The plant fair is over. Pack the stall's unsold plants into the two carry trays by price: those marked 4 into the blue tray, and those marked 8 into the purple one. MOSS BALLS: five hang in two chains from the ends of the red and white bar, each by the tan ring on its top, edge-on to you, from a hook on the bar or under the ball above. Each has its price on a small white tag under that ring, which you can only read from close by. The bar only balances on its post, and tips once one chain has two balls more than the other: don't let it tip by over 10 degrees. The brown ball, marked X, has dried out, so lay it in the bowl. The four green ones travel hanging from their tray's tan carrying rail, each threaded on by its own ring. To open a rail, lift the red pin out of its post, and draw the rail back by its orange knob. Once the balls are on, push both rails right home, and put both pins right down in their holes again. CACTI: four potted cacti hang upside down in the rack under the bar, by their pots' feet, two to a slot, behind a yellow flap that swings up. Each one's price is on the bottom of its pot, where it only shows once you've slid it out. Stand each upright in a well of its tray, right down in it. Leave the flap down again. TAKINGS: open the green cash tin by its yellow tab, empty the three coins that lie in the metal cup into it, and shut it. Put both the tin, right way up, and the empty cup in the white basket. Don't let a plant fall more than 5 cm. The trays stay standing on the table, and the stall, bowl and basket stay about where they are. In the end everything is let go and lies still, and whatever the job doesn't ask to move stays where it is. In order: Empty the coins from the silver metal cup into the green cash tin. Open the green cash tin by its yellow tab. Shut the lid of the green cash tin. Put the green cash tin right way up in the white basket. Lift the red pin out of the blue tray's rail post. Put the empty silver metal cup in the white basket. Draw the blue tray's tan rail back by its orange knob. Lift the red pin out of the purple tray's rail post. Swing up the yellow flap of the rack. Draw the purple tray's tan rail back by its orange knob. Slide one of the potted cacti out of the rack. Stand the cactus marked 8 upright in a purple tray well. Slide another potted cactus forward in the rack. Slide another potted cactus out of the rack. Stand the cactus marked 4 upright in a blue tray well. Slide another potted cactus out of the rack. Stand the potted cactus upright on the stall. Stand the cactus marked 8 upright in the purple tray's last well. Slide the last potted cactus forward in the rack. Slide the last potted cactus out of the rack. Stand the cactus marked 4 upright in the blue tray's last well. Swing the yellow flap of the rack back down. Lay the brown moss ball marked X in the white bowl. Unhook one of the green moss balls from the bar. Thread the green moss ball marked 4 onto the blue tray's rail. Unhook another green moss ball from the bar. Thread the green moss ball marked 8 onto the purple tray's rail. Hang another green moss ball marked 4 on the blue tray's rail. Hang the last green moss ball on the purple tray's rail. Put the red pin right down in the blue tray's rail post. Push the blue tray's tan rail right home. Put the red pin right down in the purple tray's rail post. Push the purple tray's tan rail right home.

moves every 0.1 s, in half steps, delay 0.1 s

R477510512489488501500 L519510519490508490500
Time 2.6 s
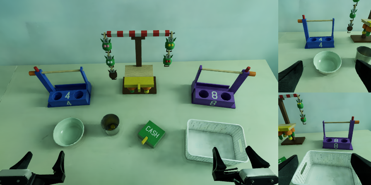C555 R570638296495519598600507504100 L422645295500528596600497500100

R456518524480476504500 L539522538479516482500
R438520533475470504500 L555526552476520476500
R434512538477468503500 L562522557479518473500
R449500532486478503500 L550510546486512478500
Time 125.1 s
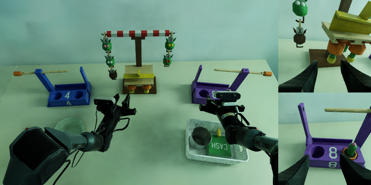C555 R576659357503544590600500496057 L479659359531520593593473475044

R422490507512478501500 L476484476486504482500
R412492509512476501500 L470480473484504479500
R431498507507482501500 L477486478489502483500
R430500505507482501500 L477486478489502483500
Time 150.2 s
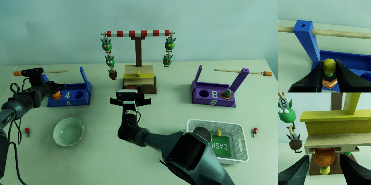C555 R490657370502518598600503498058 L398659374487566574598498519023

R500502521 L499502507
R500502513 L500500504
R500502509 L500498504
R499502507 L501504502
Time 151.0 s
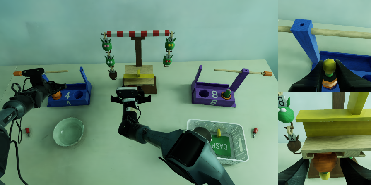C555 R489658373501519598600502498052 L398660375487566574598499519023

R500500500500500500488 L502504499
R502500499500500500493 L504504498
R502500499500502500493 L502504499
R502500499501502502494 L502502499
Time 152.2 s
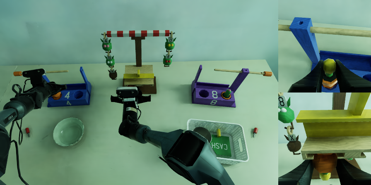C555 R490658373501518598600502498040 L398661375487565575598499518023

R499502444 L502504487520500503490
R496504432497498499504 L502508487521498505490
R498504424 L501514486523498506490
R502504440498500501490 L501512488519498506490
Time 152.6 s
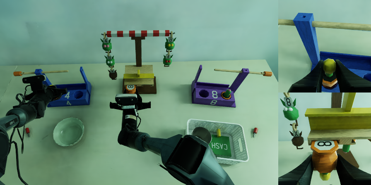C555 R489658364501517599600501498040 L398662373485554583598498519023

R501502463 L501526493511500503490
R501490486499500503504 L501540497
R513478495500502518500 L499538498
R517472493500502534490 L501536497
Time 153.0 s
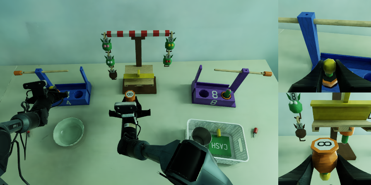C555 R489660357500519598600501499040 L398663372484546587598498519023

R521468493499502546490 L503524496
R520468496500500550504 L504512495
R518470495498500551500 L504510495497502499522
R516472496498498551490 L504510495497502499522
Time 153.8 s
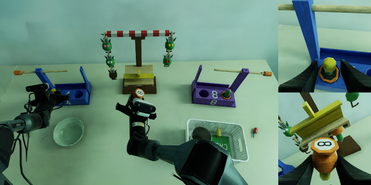C555 R495654355495520598586551494040 L399667371484548586598498519044

R515474494495500550490
R515474494495500550504
R517474493494498548500
R517476493494498548490
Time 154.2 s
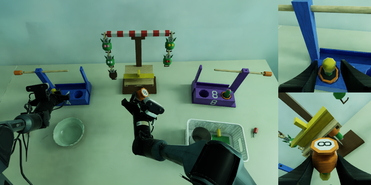C555 R498651354491521597568573491040 L399667371485548587598498518044

R517476493494500548490
R516476492494500548504
R516476492494500548500
R517476493494500548490
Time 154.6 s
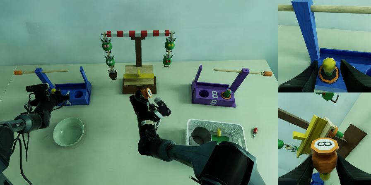C555 R501649353488521597545588487040 L399667371485548587598498518044

R517476493494500544490
R514478492494500540504
R512482493495498532500
R511482494495498532490
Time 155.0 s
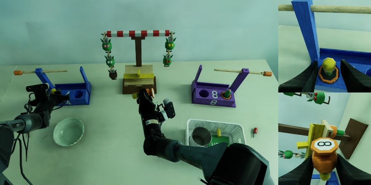C555 R503646353485520597521596483040 L399667371485548587598498518044

R512482493495498532490
R512482493494500531504
R508486494497500520500
R504490495498498510490
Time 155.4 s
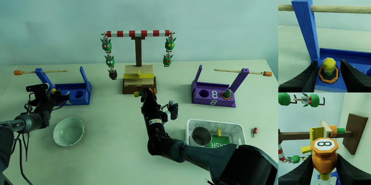C555 R505645352483520596504598480040 L399667371485548587598498518044

R503494496
R501492497500498500504
R502492499
R501492497499498498490
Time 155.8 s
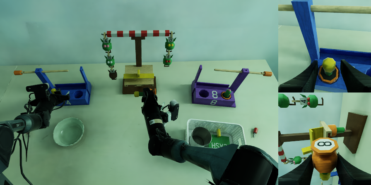C555 R505644352482520596501598480040 L399667371485548587598498518044

R502494499
R502498499499498498504
hold
R502502499500500500490
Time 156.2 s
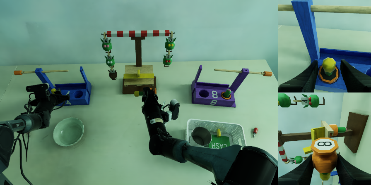C555 R505644352482520596501598480040 L399667371485548587598498518044

hold
R497498499500500500504
R497498499
R498498501502500499490 L508472464
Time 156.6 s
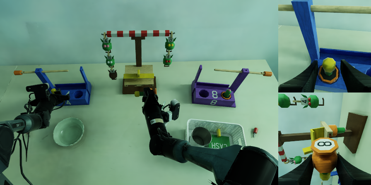C555 R506644352482521596502598479040 L399667371485548587598498518044

L516446428499498498500
R500498500500500500504 L537436426502498487500
L555442441508498477500
R497498499500500500490 L555460459509498475500
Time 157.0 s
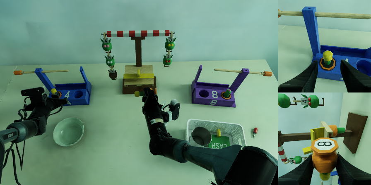C555 R506644352482521596502598479040 L402660362485547587598496519044

L568472470510498468500
R500498500501500502504 L578474476512496462500
L561478488511496469500
R500500500501500502490 L563476487512498467500
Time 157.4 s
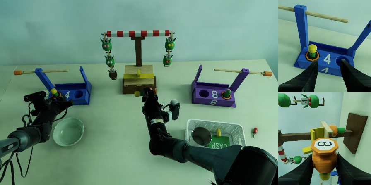C555 R506644352482521596502598479040 L413657357492546588596480519044

L569472486513498461500
R500498500500500500504 L560474489512498467500
L564474488511500465500
R500500500500500500490 L571474485512500462500
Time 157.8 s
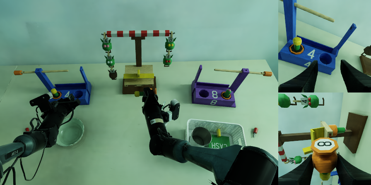C555 R505644352482521596502598479040 L423655354499543590591462518044

L557478488508500468500
R500500500500500500504 L561476488507500467500
L571474485509500461500
R500500500500500500490 L557476488508500468500
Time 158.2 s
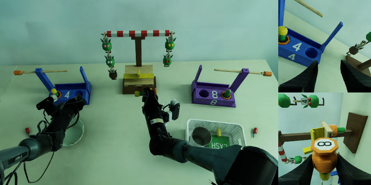C555 R505644352482521596502598479040 L433654352507539592583447517044

L560476486506502465500
R500500500500500500504 L568474484506504460500
L556478486505502468500
R500500500500500500490 L560476486504502466500
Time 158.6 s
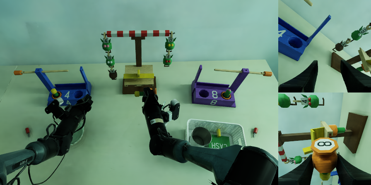C555 R505644352482521596502598479040 L444652350515535592571431514044

L570474483503504462500
R500500500500500500504 L556478486502502470500
L558476485502502465500
R500500500500500500490 L567474485502504461500
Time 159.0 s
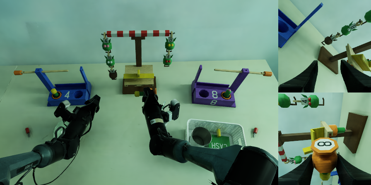C555 R505644352482521596502598479040 L454650348522532592559420513044

L554478487501504468500
R500500500500500500504 L560478486499504464500
L570478487499504460500
R500500500500500500490 L556480490499504469500
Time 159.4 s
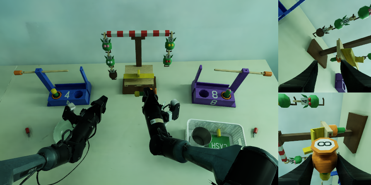C555 R505644352482521596502598479040 L464647345530527591543411512044

L561480490498504467500
R500500500500500500504 L570480490498504462500
L557482492497504470500
R500500500500500500490 L555482493497504470500
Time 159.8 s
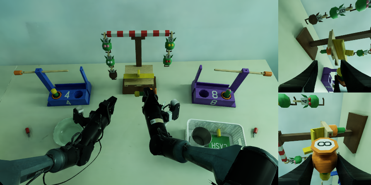C555 R505644352482520596502598479040 L474645343537523590527404513044

L553482492496504471500
R500500500500500500504 L556482490495504469500
L540486494498502479500
R500500500500500500490 L534488496499500480500
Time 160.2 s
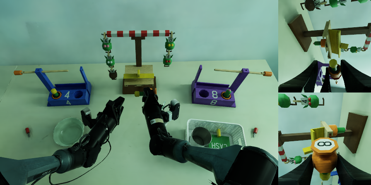C555 R505644352482520596502598479040 L482644341542519589512402515044

L532488496498500483500
R500500500500500500504 L532488496498502483500
L528488497499502485500
R500500500500500500490 L526490498499502485500
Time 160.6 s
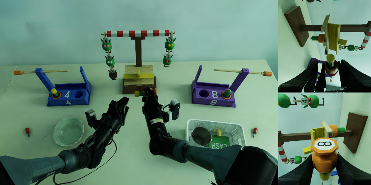C555 R505644352482520596502598479040 L486643340544517588505402517044

L526490498500502487500
R500500500500500500504 L526488498498502488500
L526488498498502488500
R500500500500500500490 L520490499500500491500
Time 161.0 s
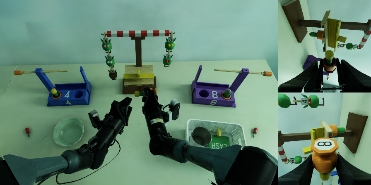C555 R505644352482520596502598479040 L489642340546515588499402518044

L512494498
R500500500500500500504 L509494500
L507492501
R500500500500500500490 L509494500
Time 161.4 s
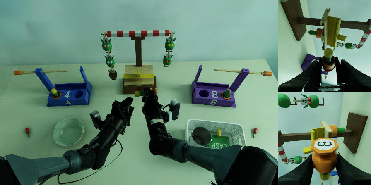C555 R505644352482520596502598479040 L490642340546515588497402518044

L509494500
R500500500500500500504 L507494501
L503496501
R500500500500500500490
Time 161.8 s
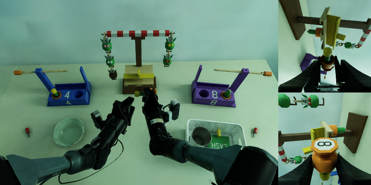C555 R505644352482520596502598479040 L491641340546514588496402518044

hold
R500500500500500500504
L510502519
R500500500500500500490 L517506536
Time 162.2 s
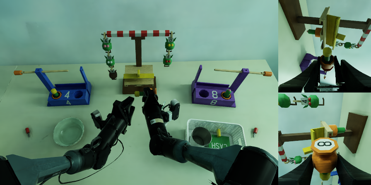C555 R505644352482520596502598479040 L491641340546514588495402518044

L518508542
R500500500500500500504 L510510531
L509510525
R500500500500500500490 L508510523
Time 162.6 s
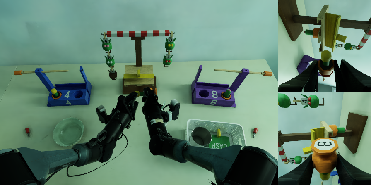C555 R505644352482520596502598479040 L494641345546512588494402517044

L508510523
R500500500500500500504 L507510521
L506510520
R500500500500500500490 L505510518
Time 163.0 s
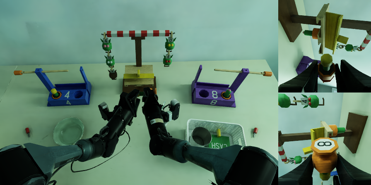C555 R505644352482520596502598479040 L496642349546512588495402517044

L505510518
R500500500500500500504 L504510516
L503508510
R500500500500500500490 L500508504
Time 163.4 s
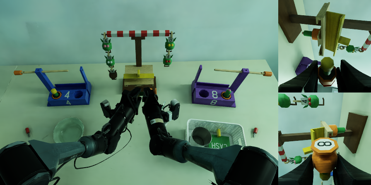C555 R505644352482520596502598479040 L497643351546512588495402517044

L499506503
R500500500500500500504 L496506502
L496506502
R500500500500500500490 L496506502
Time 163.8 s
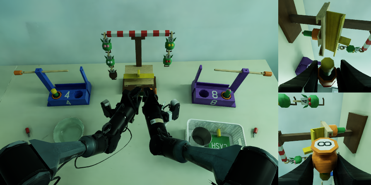C555 R505644352482520596502598479040 L497643352546513588495402517044

L498506501496500502468
R500500500500500500504 L498504501498500501468
L500500500498500501483
R500500500500500500490 L498498501500500500491
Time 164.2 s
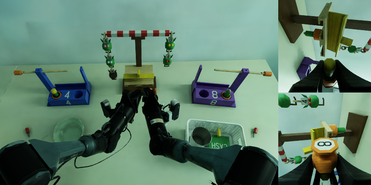C555 R505644352482520596502598479040 L497644352546514588495402518022

L498500501500500500491
R500500500500500500504 L500500500500500500491
hold
R500500500500500500490
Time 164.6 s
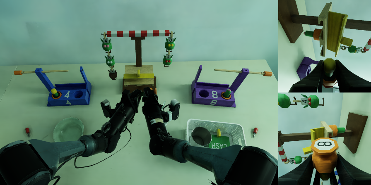C555 R505644352482520596502598479040 L497644352546514588495402518022

hold
R500500500500500500504
hold
R500500500500500500490
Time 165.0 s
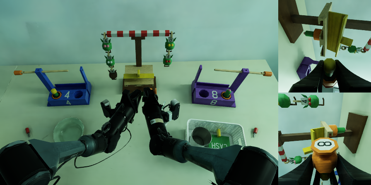C555 R506644352482521596502598479040 L497644352546514588495402518021

R500500500500500500524
R500500500500500500524
R500500500500500500515
L500496500
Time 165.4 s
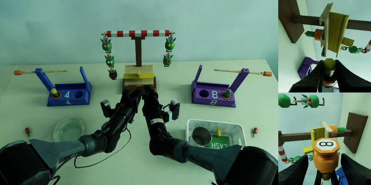C555 R506644352482520596502598480062 L497644352546515588496402519021

L500496500
L500496500
L500496500
L500496500
hold
R502498478
R506494460
R510494454
R513500468
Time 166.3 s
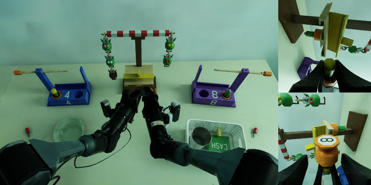C555 R505642348480520596501598480063 L497644352546515588496402519021

R514502475
R515502476
R515502476
R513502477
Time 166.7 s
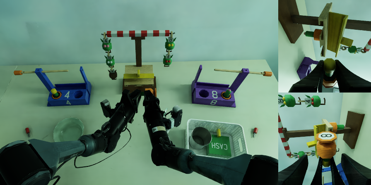C555 R506641344480520596501598480063 L497644352546514588496402518021

R512504480
R512504480
R513504482
R512504484
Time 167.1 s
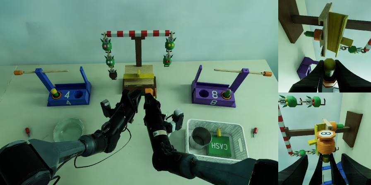C555 R506641340480519596501598480063 L497644352546514588496402518021

R510504490
R511506494
R510506497
R510506497
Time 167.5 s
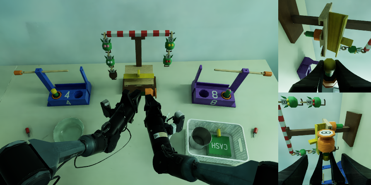C555 R507640339480519596501598481063 L497644352546514588496402518022

R508506498
R508506498
R508506498
R504504500
hold
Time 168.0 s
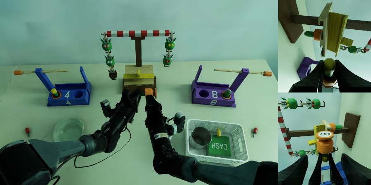C555 R508641339482520596501598480063 L497644352546514588496402518022

hold
hold
R502506499501490486483
R504510498506482472483
R504514498507476462492
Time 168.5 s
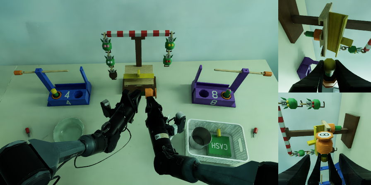C555 R508641338481520596505598481051 L497644352546514588496402518022

R500516500508472460500
R499518498507470458500
R499518498507470458500
R499520498507470458500
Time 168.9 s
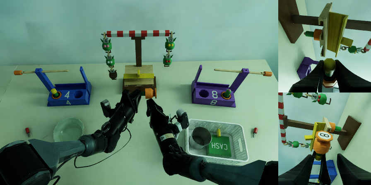C555 R510643338472520594529595488047 L497644352546514588496402518022

R499520498509470457500
R501522497509472457500
R503522496509472457500
R503522496509472457500
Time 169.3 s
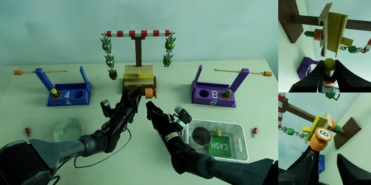C555 R511645338463523590551586499047 L497644352546514588496402518022

R503522496509472457500
R503522496509472457500
R504524495509472457500
R504524495511472458500
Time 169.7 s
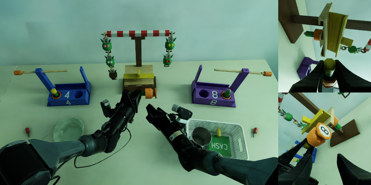C555 R512648338455527585568572513047 L497644352546514588496402518022

R506524494511472458500
R507524496511472458500
R507524496511472458500
R507524496511472458500
